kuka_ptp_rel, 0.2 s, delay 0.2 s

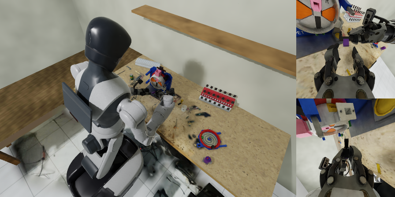R joints -76 -80 84 -99 -15 29 61, 457 -57 160, 46 76 -46, -24 -39 -89, 16. L joints 93 -73 -58 -109 55 3 -12, 400 5 161, 77 -59 -25, -45 -77 45, 37. Camera -269 -590 1164, 47 43 -77, 67 -74 0

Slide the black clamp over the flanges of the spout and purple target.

R: GRIP(0.0)
L: PTP_REL {A1 -0.47, A2 -0.37, A3 0.15, A4 0.58, A5 0.07, A6 0.00, A7 0.00}
L: GRIP(38.1)
